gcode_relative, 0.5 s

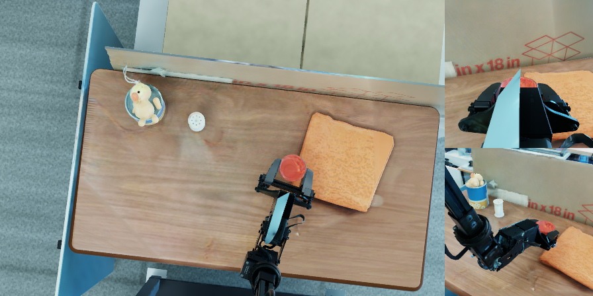R 331 -76 62, 95 -20 -26, -21 -98 -2, 44. Camera 271 52 1240, 7 -1 -100, 12 -99 1

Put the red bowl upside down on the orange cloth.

G91 G1 X9.7 Y-58.6 Z5.2 A3.1 B6.5 C-8.9 S41.4
